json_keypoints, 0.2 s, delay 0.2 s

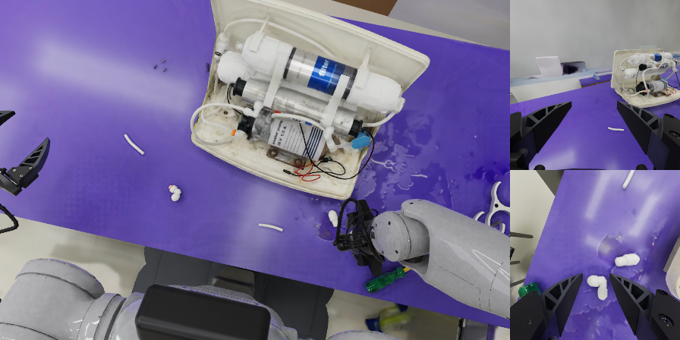R 204 -243 19, -7 16 -99, 92 39 0, 46. L 254 405 226, 88 -39 -28, -41 -91 -3, 90. Camera 150 -32 945, 16 4 -99, 21 -98 0
{"right": {"points": [212.6, -262.0, 137.3, 174.1, -255.8, 19.1, 234.7, -230.2, 19.0]}, "left": {"points": [148.9, 451.8, 259.1, 231.5, 355.0, 224.0, 277.0, 454.9, 227.7]}}

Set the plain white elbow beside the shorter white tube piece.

{"right": {"points": [214.4, -262.2, 132.5, 179.4, -254.6, 14.3, 233.5, -231.8, 14.3]}}
